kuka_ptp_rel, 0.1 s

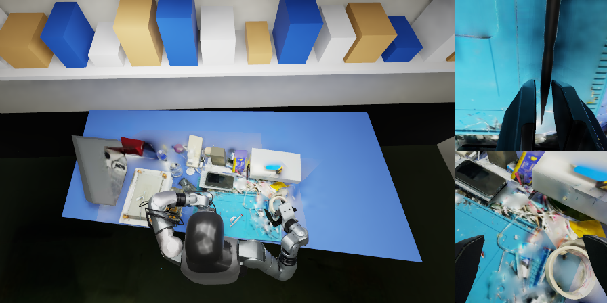R joints 9 -37 -66 -49 15 74 84, 177 -268 204, 73 37 -57, 42 -91 -5, 82. L joints -95 44 -107 -14 19 -10 -59, 201 49 30, 0 0 -100, 13 99 0, 13. Camera 18 -40 1157, 41 -2 -91, -1 -100 2

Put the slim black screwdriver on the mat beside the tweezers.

L: PTP_REL {A1 0.53, A2 -0.24, A3 -0.28, A4 0.51, A5 0.55, A6 -0.05, A7 0.49}
L: GRIP(0.0)
